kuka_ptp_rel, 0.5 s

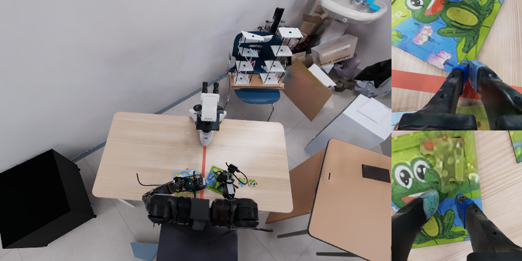R joints 1 1 -9 80 10 -39 -64, 235 -140 20, 16 -10 -98, -51 -86 0, 22. L joints -16 -23 62 60 -1 -31 -11, 194 -23 15, 9 -79 -61, -99 -12 0, 0. Camera -101 25 1319, 46 3 -89, 7 -100 1

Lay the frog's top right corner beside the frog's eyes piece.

R: PTP_REL {A1 0.81, A2 0.01, A3 0.09, A4 -1.16, A5 -0.04, A6 0.32, A7 0.01}
R: GRIP(21.1)
